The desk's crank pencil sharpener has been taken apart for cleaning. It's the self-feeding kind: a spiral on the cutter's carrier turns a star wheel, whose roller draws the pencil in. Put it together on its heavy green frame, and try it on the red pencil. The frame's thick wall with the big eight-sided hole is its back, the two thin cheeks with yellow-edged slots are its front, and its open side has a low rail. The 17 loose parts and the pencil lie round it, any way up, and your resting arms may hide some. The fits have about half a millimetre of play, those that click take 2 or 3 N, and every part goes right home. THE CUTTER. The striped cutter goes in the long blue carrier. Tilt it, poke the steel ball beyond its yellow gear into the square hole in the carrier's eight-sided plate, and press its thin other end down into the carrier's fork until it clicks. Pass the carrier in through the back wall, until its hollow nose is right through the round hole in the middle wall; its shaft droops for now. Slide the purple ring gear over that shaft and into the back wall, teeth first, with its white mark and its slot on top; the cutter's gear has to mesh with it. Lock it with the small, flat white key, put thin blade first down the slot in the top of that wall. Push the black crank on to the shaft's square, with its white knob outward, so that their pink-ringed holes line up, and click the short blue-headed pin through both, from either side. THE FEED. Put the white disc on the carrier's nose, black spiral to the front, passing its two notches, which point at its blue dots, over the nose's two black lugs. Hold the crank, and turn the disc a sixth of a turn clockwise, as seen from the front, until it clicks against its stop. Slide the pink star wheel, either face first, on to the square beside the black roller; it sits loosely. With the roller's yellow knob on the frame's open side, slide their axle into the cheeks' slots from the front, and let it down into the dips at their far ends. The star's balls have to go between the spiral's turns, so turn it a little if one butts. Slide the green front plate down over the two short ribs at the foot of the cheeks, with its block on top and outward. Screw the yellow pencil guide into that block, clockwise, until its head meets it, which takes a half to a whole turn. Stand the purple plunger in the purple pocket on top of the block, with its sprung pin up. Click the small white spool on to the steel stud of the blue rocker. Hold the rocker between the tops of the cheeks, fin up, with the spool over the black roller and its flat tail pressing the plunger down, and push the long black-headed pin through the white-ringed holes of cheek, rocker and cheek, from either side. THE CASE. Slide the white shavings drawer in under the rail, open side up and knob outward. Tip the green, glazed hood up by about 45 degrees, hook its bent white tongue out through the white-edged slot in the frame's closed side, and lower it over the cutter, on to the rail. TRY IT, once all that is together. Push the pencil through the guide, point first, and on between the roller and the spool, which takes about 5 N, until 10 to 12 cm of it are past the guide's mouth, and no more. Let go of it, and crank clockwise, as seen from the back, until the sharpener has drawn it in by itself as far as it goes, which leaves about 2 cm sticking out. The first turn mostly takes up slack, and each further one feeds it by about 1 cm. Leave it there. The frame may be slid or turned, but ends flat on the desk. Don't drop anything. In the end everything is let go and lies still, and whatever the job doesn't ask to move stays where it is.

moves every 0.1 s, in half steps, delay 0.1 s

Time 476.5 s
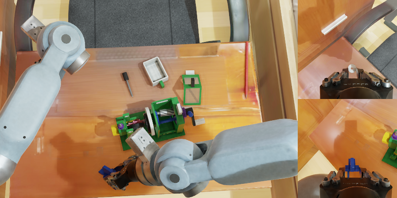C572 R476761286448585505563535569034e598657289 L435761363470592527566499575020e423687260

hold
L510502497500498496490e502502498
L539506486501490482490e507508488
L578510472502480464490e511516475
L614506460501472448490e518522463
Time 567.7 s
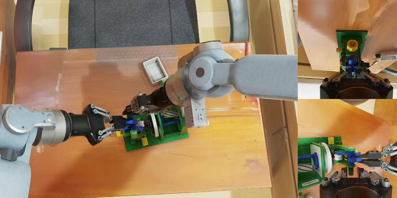C572 R488751322440580497421441483024e600634299 L493746316577561519476500597008e428696212

R504502496
R504502496
R504502496
R502502496
R502502496
R502502496
R502502496
R502502496
R502502496
R502502496
R502502496
R502502496
R502502496
R502502496
R502502496
R502502496 L500500500500500500517
R502502496 L500500500500500500517
R502502496 L500500500500500500514
R502502496 L502500498500502498505
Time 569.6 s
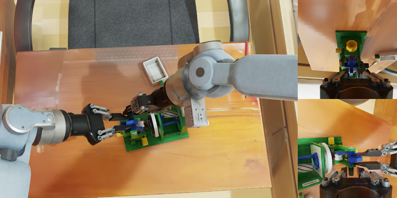C572 R488751322441580497421441483024e600634299 L492746316577561520476500597021e428696212

hold
hold
hold
hold
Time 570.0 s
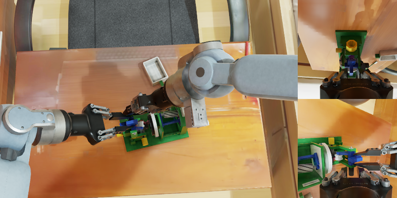C572 R489751322441580497421441483024e601634299 L492746316578560519476500597023e428696212

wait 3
R512486503
R522470507
R525460515498508500500
R523458525498516500500 L498500504
R514464533496528502500
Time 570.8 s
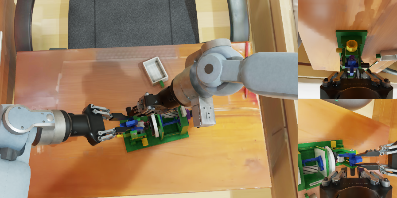C572 R493747320441581495420441487024e605631297 L493746316578560519477500597023e428696212

R508470538494536504500
R508478533492540504500
R508480531490540503500e528514473
R508482529490540503500e526516473
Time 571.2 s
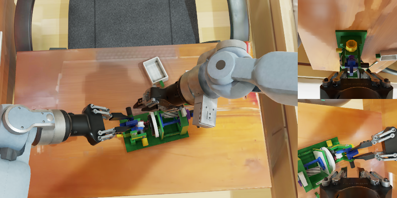C572 R495743324440580503421440511024e610631293 L493746316578560519476500597023e428696212

R508482533490540503500
R508484531490540501500
R510486533490540501500
R510488531490538503500
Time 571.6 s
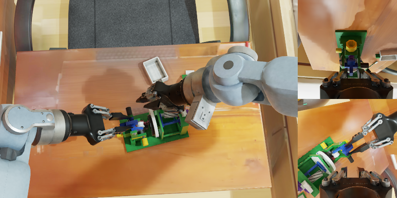C572 R497741326441580511428441538024e614633289 L492746316578560519476500597023e428696212

R512488531490540501500
R512490531490540501500
R510488529490538501500e511520481
R514490531490540501500e511522479
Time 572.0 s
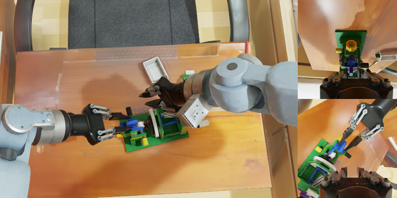C572 R498740329444580518442446561024e616635286 L492746316578560519476500597023e428696212

R512490531490540503500
R512492531490540501500
R516492531490540501500
R512490531490540501500
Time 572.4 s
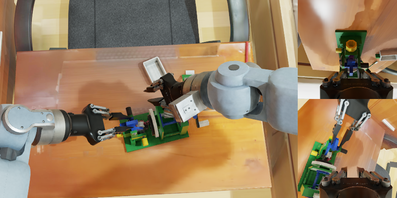C572 R500739331448582525462452579024e617640283 L492746316578560519476500597023e428696212

R514494529488540501500
R512494529490540501500
R512494529490540501500
R511494527488538501500
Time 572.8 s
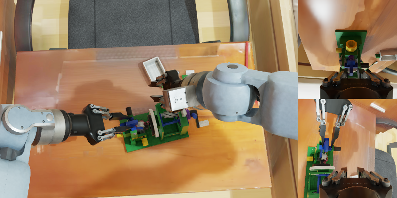C572 R503740334455584530487460591024e616643281 L492746316578560519476500597023e428696212

R512496529490538501500
R514498529490540501500
R517502527488540501500
R524500537490538495500
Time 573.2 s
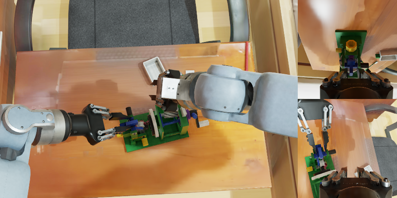C572 R503740335460586532513471595024e614643284 L492746316578560519476500597023e428696212

R524504535490538495500e471456544
R520506535492536498500
R518508533490536499500
R516514529488538499500e479500517
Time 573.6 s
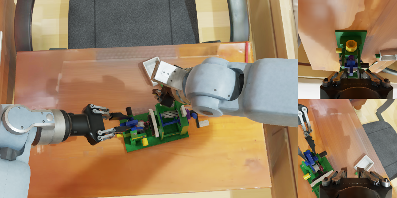C572 R506742338469589533538480590024e609636292 L492746316578560519476500597023e428696212

R516514531490538499500
R516520531490538499500
R516526529488538499500e475512513
R515534527488538499500e471504520
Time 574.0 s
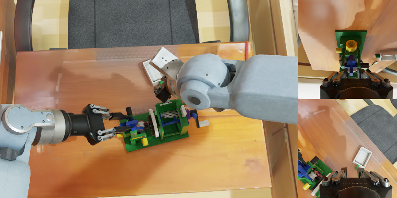C572 R508747340476592531562490578024e605639294 L492746316578560519476500597023e428696212

R518534533490536499500
R518536529490534499500
R515532527492530500500
R509524523494524500500e473488523
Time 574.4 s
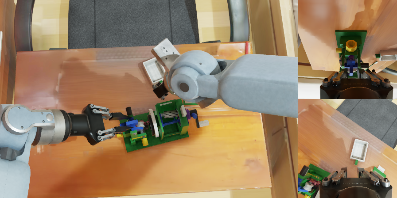C572 R510755343483595527579497561024e600642296 L492746316578560519476500597023e428696212

R509512521496514500500e476468529
R513504525500508498500
R511506523498510498500
R507510516496512498500e481490515
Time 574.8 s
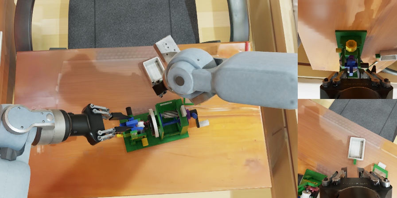C572 R511759344485596525585500552024e596640299 L492746316578560519476500597023e428696212

R505508518498512500500e481486517
R509506523498510500500
R509508519498512500500
R505504516498508498500
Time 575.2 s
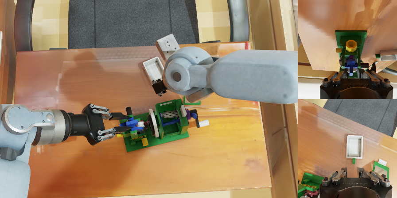C572 R512762345486596523589502545024e594640301 L492746316578560519476500597023e428696212

R501500512e489488509
R501494516e491484510
R503492516
R503492514
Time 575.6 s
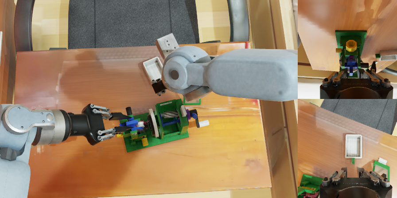C572 R512763345488597522590502543024e592639302 L492746316578560519476500597023e428696212

R501492514
R501494512
R502496506
hold
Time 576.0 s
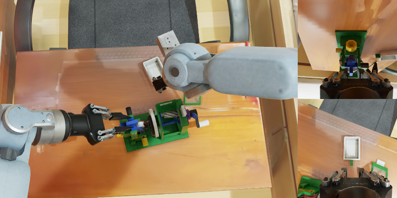C572 R512762346488597523590501543024e592639302 L492746316578560519476500597023e428696212

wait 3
R496522506500502502500
R493544512
R497550512
R499544512502504498500
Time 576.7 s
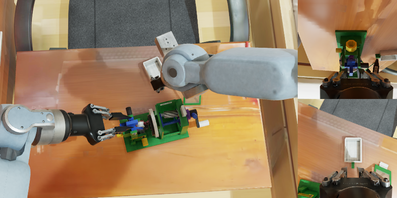C572 R511767348487596523590502543024e590641302 L492746316578560519476500597023e428696212

R499530510
R500524504e482500507
R504512504500500500476e488494507
R504504504500500500476
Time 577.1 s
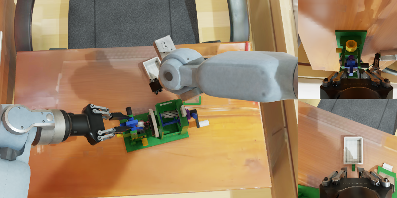C572 R510772349487596524591502541020e586644303 L492746316578560519476500597023e428696212

R504500504500500500485
R504502502500502500493
R504502502500502498493
R504502500500502498493
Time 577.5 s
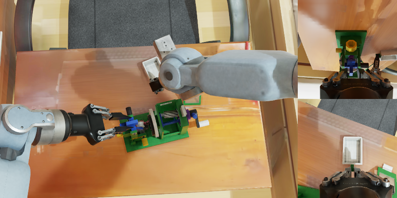C572 R510772349487596524591502542008e586643303 L492746316578560519476500597023e428696212

R500484500
R500466498
R498452502
R498452502
